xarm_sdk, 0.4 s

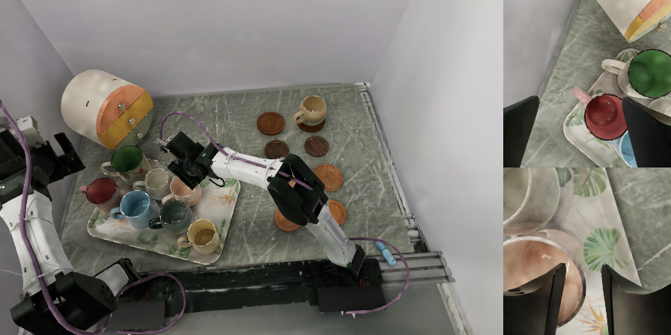R 323 139 78, 40 45 -80, 78 -63 4, 39. L 283 455 258, 75 30 -59, 37 -93 0, 91. Camera -140 -40 909, 50 -2 -87, -7 -100 -2
right.set_servo_cartesian([322.5, 139.0, 77.6, 177.5, -37.0, 52.8])
right.set_gripper_position(355)
left.set_servo_cartesian([283.4, 454.8, 258.4, -179.8, -53.9, 21.3])
left.set_gripper_position(836)

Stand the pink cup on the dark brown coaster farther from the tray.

right.set_servo_cartesian([325.3, 142.7, 87.8, 177.5, -37.7, 52.7])
right.set_gripper_position(0)
left.set_servo_cartesian([283.3, 454.8, 258.2, -179.7, -53.9, 21.2])
left.set_gripper_position(840)
